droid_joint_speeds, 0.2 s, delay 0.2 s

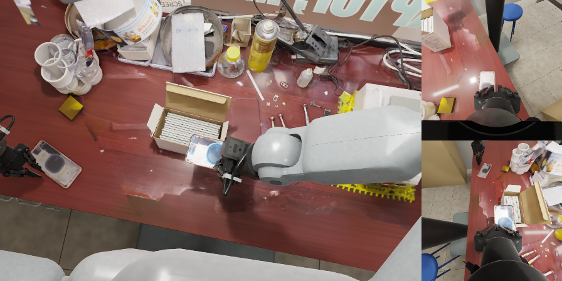R joints 53 63 -115 126 92 -21 6, 295 0 162, 4 38 -93, 100 -9 0, 2. L joints 40 -2 32 -86 5 -34 51, 232 488 49, -16 -31 -94, -90 44 0, 13. Camera 123 -13 1087, 25 4 -97, 14 -99 0

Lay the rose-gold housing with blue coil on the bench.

[0.08, -0.26, -0.33, 0.28, -0.31, 0.09, 0.11, 1.00, 0.00, 0.00, 0.00, 0.00, 0.00, 0.00, 0.00, 0.85]
